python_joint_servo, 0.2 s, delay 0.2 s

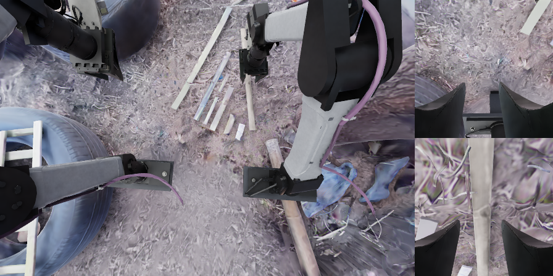R joints 13 131 82 -33 1 7, 393 -139 43, 16 1 -99, 10 -100 0, 50. L joints 11 83 70 -61 3 11, 270 280 251, 28 0 -96, -1 -100 0, 41. Camera 45 -15 639, 16 5 -99, 6 -100 -4
right.servo_j([0.225, 2.279, 1.439, -0.575, 0.024, 0.127])
right.gripper.move(0.050)
left.servo_j([0.192, 1.452, 1.219, -1.061, 0.056, 0.193])
left.gripper.move(0.041)

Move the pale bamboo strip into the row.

right.servo_j([0.228, 2.322, 1.396, -0.517, 0.028, 0.130])
right.gripper.move(0.051)
